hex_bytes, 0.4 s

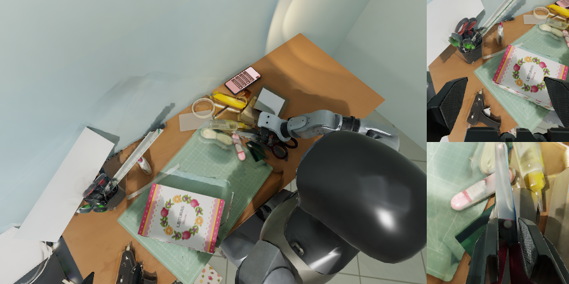R 149 709 320, -60 78 18, 27 -1 96, 19. L -184 485 -56, -12 61 78, 98 -3 17, 82. Camera 770, 0 92 39, 100 0 0

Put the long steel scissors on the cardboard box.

8D4C127EE49780BC22FFF800800800800800800000
